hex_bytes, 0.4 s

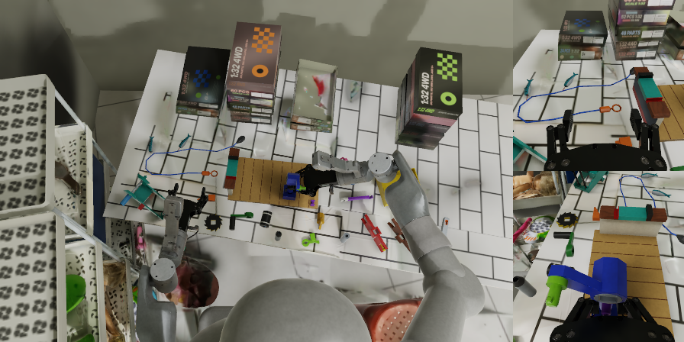R 123 1136 427, -88 48 1, 2 0 100, 18. L -168 1111 394, 14 27 95, 99 0 -15, 69. Camera 1236, 1 93 38, 100 -2 0

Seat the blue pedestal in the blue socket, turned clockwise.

7D68038227E87DD81CF05800800800800800800000
